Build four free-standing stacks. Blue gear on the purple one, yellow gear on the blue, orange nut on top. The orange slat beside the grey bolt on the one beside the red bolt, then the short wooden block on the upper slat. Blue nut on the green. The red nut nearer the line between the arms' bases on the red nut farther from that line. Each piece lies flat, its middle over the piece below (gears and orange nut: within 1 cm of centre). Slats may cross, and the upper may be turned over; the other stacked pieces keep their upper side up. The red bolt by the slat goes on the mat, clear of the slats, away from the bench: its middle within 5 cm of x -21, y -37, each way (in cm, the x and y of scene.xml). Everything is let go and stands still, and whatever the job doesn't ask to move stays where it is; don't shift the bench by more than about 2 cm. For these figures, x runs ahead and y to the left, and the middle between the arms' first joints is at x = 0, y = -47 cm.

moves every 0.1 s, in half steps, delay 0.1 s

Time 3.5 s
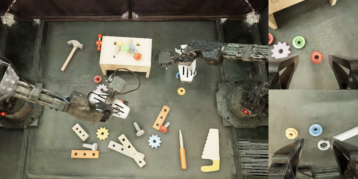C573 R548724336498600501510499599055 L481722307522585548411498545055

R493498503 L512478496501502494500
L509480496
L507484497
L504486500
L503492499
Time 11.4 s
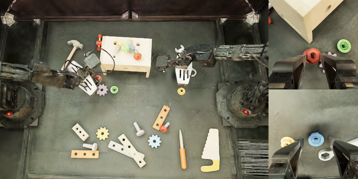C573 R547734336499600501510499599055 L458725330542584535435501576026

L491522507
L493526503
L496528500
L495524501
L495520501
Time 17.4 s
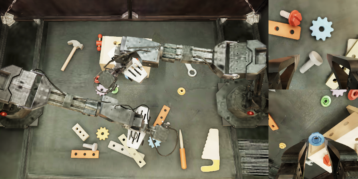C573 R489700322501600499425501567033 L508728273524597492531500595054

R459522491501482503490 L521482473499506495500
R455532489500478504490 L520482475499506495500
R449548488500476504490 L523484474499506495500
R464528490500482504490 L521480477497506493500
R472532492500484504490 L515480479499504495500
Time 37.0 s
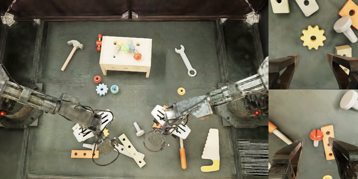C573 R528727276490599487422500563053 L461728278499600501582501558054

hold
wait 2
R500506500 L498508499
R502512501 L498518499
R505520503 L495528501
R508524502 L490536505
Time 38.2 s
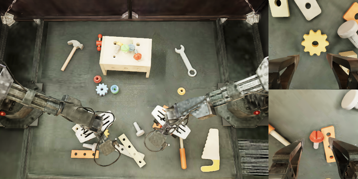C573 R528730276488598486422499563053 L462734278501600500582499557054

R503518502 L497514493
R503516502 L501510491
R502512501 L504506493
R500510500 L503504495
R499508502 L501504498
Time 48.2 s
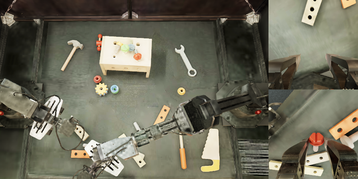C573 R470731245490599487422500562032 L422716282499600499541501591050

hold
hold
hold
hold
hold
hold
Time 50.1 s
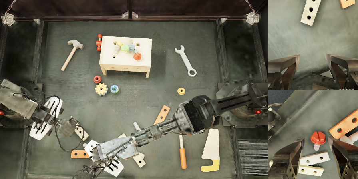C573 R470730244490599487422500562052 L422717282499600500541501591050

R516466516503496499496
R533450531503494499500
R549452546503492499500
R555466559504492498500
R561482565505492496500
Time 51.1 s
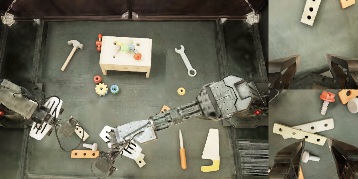C573 R488722261494599491415500553049 L422717282499600500541501591050

R548502548505492496500
R559506554508490495500
R566506561508490495500
R549506546505492496500
R551508547505492496500
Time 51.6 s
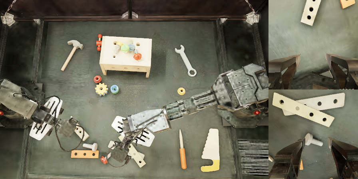C573 R499721272496600494411499547049 L422717282499600500541501591050

R560508552508490495500
R569508560509488493500
R551510547506492494500
R553512548506492494500
R561512553509490493500
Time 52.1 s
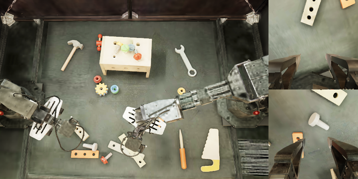C573 R510721282498600498408498539049 L422717282499600500541501591050

R569512560509488493500
R554512546506492494500
R555514547506492494500
R564516553509490493500
R572516559510488492500
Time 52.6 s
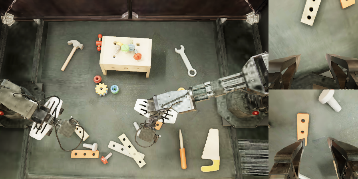C573 R519720291498600502406497533049 L422717282499600500541501591050

R557516546507492492500
R557516546507492492500
R565518551507490492500
R573516560507490492500
R557518546507494492500
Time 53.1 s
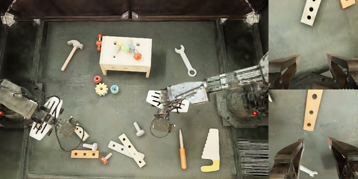C573 R531720303498600507403496525049 L422717282499600500541501591050

R559518545507494492500
R564520548507490492500
R570522554505492491500
R558522544505494491500
R551526535503496490500
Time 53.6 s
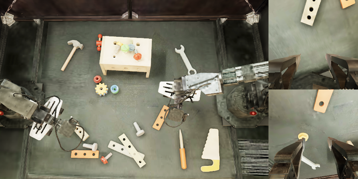C573 R541721312498599511402495520049 L422717282499600500541501591050

R546528528503496490500
R543530526503496490500
R539528521503496490500
R536526517502498492500
R533526515501498491500
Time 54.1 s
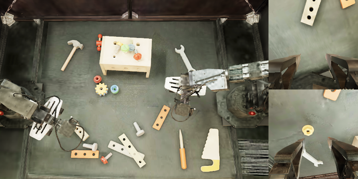C573 R546722317497599513402495518049 L422717282499600500541501591050

R529524510501498491500
R525528508501498491500
R525530506501498491500
R526534507502498489500
R525532506502498489500
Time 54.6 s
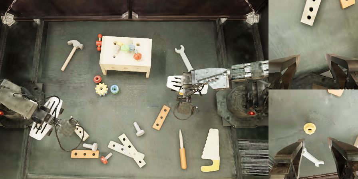C573 R547724318496599514402494516049 L422717282499600500541501591050

R523528504500500488500
R524528503500500488500
R522526502500500488500
R522524502498500487500
R522524502498500487500
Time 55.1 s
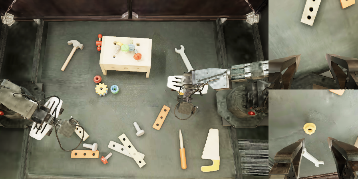C573 R548725319498599514401496516049 L422717282499600500541501591050

R518518501501500491500
R512510500
R505506499
hold
hold
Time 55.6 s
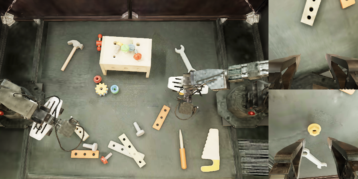C573 R549727319501599514401499516049 L422717282499600500541501591050

hold
hold
R502508497 L505500491500496500500
R505514496 L512500484
R503518495 L526498457500488500500
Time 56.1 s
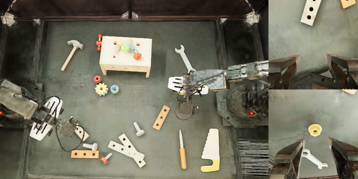C573 R550729319502599514401499517049 L423717280499600500539501592050

R502520497 L540496438500482500500
R501514498 L532496451499488497500
R501512498 L533498450499486497500
R499510497 L541496440499478497500
R499510497 L544496431499476497500
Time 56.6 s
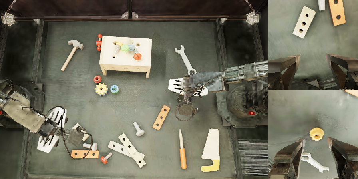C573 R551732318502599514401499516049 L429717269498600500526500597050

R499508497 L545504429499476497500
R498506499 L542512434498476499500
R500506500 L538514441498478499500
R498504499 L529508456498484496500
L521514468498490496500
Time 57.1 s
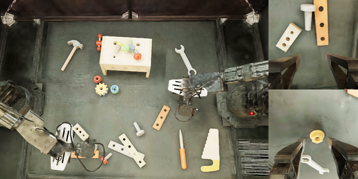C573 R551733318502599514401499516049 L437721256499600500508500600050

R498502499 L516518477499492497500
L515518483499492497500
R497500501 L514514485498494496500
L510510487498496496500
L509506489498496499500
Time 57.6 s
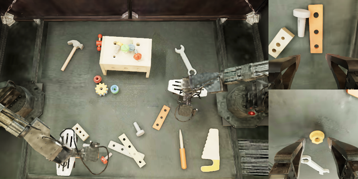C573 R551734318502599514401499516049 L439726253499600500503500600050

R497500501 L508506491
R496500500 L507508492499496497500
R495500501 L506508494
R495500501 L505504496
R493498500
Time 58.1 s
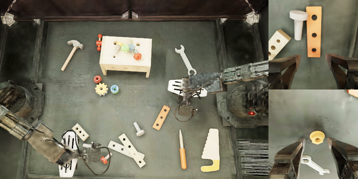C573 R551734318502599514401500516049 L440728252499600500501500600050

R493498500
R495498501
R495496501 L500496500
R496498500 L499496502
R496498500 L499496502
L499496502
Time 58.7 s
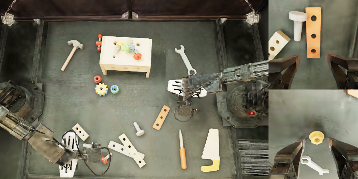C573 R550734318502599514401499516049 L440728252499600500501500600050

L499496502
hold
hold
hold
hold
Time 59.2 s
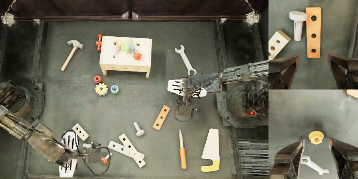C573 R550734318502599514401499516049 L440728252500600500501500600050

hold
R500500500500500500460 L500508500
R500500500500500500460 L499518502
R500500500500500500465 L496526502
R500500500500500500471 L496530502
R500500500500500500471 L496530502
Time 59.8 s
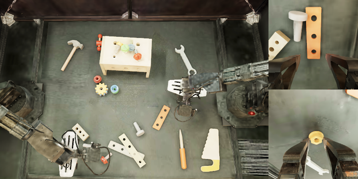C573 R550734318502599514401499516030 L440731252501600499501501600050

R500500500500500500471 L496530502
R500488500 L499526502
R500476500 L497522501
R482454499499494502490 L500516500
R467436501499490502490 L500514500
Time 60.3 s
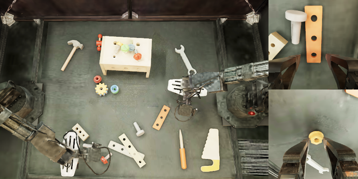C573 R549730318502599514401500515030 L440734252501600499501501600050

R469448500499492502490 L500510500
R455462501499492502490 L500508500
R437472500499488502490 L501508498
R423476500500486500490 L501508498
R445484498500490500490 L501508498
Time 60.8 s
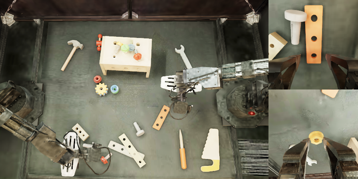C573 R537721319500599514400499507030 L439735252500600500501500600050

R444492496500488500490 L501504498
R434496498500486500490 L502502497
R418496497500482500490 L504500498
R443496498500488500490 L504498498
R440496499500488500490
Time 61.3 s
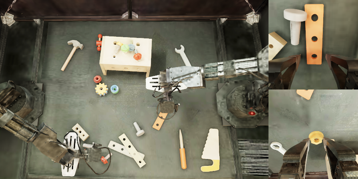C573 R524721319499599514400499497030 L439735252500600500501500600050

R429496497500484500490
R418498497499480502490
R441496497499486502490
R441496497500486500490
R429496497500484500490
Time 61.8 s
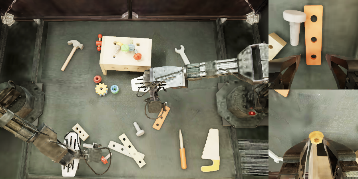C573 R509721319498599514401500486029 L440735252500600500501500600050

R418494497499482502490
R441494497499486502490
R440492499501486503490
R429494497499484502490
R416492496499482502490
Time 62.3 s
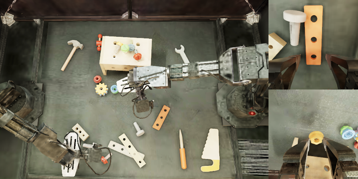C573 R495721319496599513403500474029 L440735252500600500501500600050

R441490497499488502490
R441490497501488503490
R429488497501486503490
R416488496501482503490
R441488497501488503490
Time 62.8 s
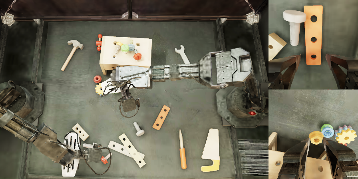C573 R481722319495599513406500465029 L440735252500600500501500600050

R442490495501490503490
R438488495499488502490
R435488496498488503490
R446484496500490504490
R457488498500494504490
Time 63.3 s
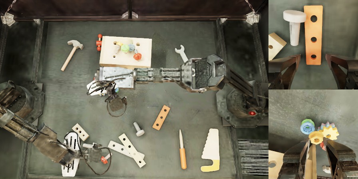C573 R468723319494599512409500458029 L440735252500600500501500600050

R464492497501494503490
R472494497501494503490
R476492497
R479488497
R483484497
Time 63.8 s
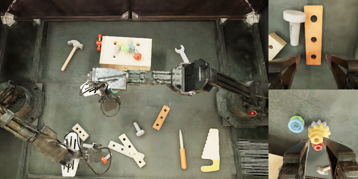C573 R464725319495599512410501456029 L440735252500600500501500600050

R490488497
R493492496
R493494496
R496494495
R500492496
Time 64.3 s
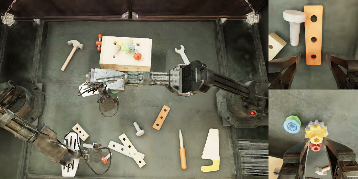C573 R462726319493599512410499456029 L440735252500600500501500600050

R502492497
R501490498
R502490497
R501490498
R502490497
R502490497
R500490496
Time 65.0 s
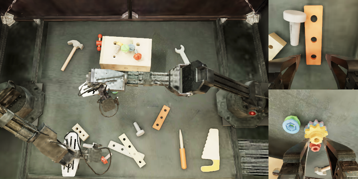C573 R463727319493599513410499456029 L440735252500600500501500600050

R499492497
R498492499
R498492499
R498492499
R498492499
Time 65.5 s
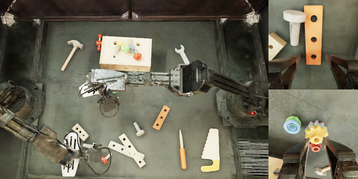C573 R463727319494599513411500455029 L440735252500600500501500600050

R498494499
R497492501
R498492503
R498496503
R500498504
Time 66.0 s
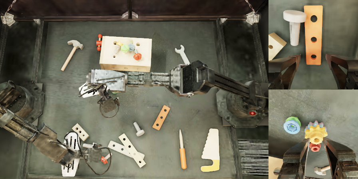C573 R463726318493599512411500455029 L440735252500600500501500600050

R498500503
hold
hold
hold
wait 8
R502506501 L500500500498498499460
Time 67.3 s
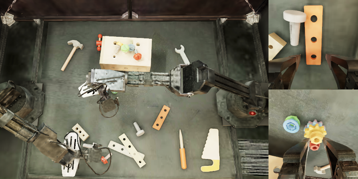C573 R462725318493599512411499455029 L440735252500600500501500600050

R503510502 L500500500498500499460
R504510500 L498502499499500502464
R506510501 L497502501499500502471
R506506501499498497522 L497500501500500500471
R506506501499498497522 L499500502500500500471
